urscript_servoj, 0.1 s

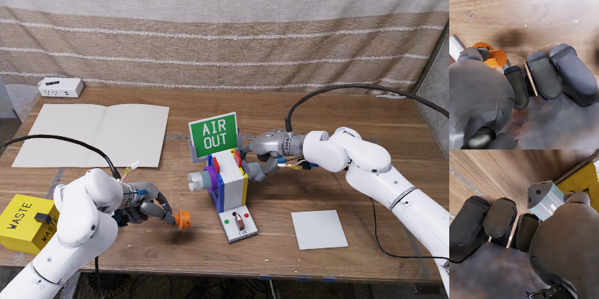R joints -22 -48 -43 -93 -29 15 32, 584 -93 103, -11 33 -94, -95 -31 0, 45, tips -17 -140 238, -16 -193 238, 4 -138 136, 28 -137 128, 36 -151 114. L joints 50 35 27 -129 50 59 -69, 434 116 98, -36 -50 -79, 73 37 -57, 20, tips -52 154 219, -52 183 221, -24 140 124, -1 144 121, 16 150 113. Camera 27 -1 824, 66 -2 -75, -1 -100 1
servoj([-0.3871, -0.8367, -0.7486, -1.6148, -0.5071, 0.2610, 0.5518]) # right
rq_move(132) # right
set_thumb([-0.017, -0.140, 0.238]) # right
set_index([-0.016, -0.193, 0.238]) # right
set_middle([0.004, -0.138, 0.136]) # right
set_ring([0.028, -0.137, 0.128]) # right
set_little([0.036, -0.151, 0.114]) # right
servoj([0.8664, 0.6088, 0.4652, -2.2536, 0.8655, 1.0357, -1.2016]) # left
rq_move(202) # left
set_thumb([-0.052, 0.154, 0.219]) # left
set_index([-0.052, 0.183, 0.221]) # left
set_middle([-0.024, 0.140, 0.124]) # left
set_ring([-0.001, 0.144, 0.121]) # left
set_little([0.016, 0.150, 0.113]) # left

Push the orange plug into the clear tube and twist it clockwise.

rq_move(255) # right
set_thumb([-0.017, -0.139, 0.238]) # right
servoj([0.6686, 0.6214, 0.4475, -2.0883, 0.6865, 1.0294, -1.2583]) # left
rq_move(255) # left
set_index([-0.052, 0.184, 0.221]) # left
